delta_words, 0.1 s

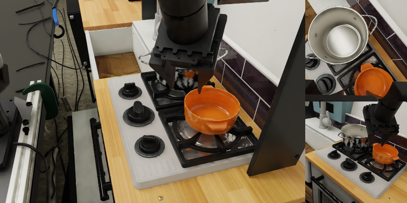R 52 241 359, 21 86 47, 94 -3 -35, 43. Camera 343, 0 61 79, 100 0 0

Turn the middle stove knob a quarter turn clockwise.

R left 31 up 21 away 5 tipnear 7 ccw 12 tipleft 2 close 9
